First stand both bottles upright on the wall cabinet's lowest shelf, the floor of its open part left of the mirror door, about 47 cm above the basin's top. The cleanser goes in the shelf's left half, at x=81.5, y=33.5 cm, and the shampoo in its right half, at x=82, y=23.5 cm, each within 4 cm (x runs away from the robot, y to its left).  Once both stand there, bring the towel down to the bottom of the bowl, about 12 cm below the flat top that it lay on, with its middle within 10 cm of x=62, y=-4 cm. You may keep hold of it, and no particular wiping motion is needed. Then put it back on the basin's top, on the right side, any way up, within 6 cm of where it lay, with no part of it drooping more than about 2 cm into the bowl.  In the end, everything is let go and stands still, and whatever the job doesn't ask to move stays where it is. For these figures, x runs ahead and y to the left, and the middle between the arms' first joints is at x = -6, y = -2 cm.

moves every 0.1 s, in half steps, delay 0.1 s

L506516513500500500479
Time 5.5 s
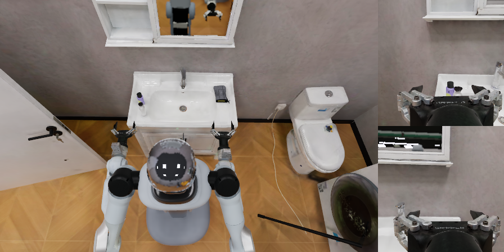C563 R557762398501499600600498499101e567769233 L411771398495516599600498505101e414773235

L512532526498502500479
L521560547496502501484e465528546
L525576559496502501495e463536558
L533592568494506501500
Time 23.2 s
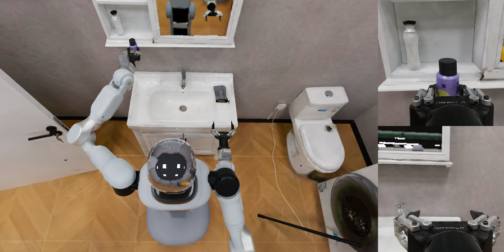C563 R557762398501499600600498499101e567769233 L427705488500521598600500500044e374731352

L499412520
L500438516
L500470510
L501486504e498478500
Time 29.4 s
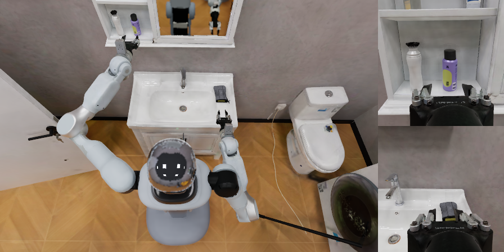C563 R560778428497538592600501502036e590781279 L423699489498521598600500502065e370713349

R523548608465496493500e643380680 L490508410
R529546609465498493500e600378673 L494506432
R531544607465500493500 L494504448
R529544607465500495500 L498504474
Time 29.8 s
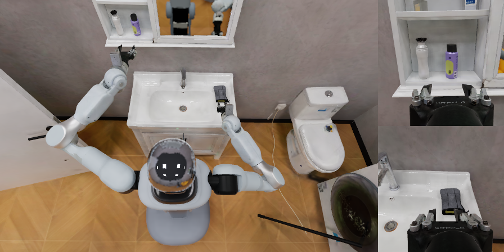C563 R562789448495561579600501506036e614759313 L421700474499521598600500501065e363714339

R531542609467500495500 L496502490
R536538600467500495500 Le497482492
R534532592465500495500e480338635 Le496478490
R534522574467500493500e464332621 L496502501
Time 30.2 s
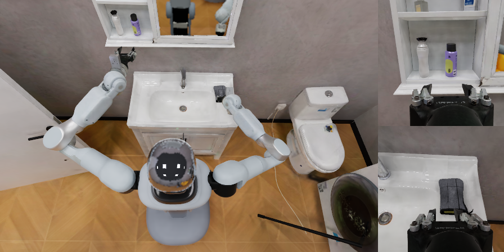C563 R564798464493577563600502508036e615738338 L421699473499520598600500501065e361713337

R530514560469500493500e441326612 L498504500
R538526577483502493500e430392596
R544540600497504492500e422464583
R536560588499504496500
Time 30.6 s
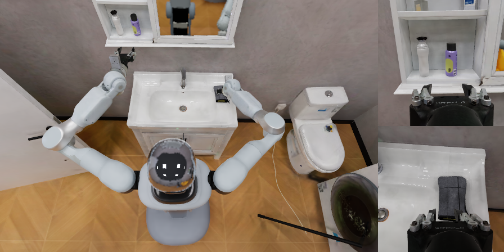C563 R566805480494587549600502509036e603715360 L421700473499521598600500501065e361711337

R523564571 Le497482494
R518554550 Le497482494
R514540536
R511520519e472496518
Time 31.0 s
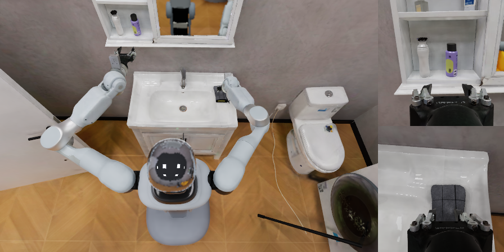C563 R568815490494587549600502509036e592719369 L421700473499521598600501501065e361710336

R507506507e487488510
R509498503
R503496504
hold
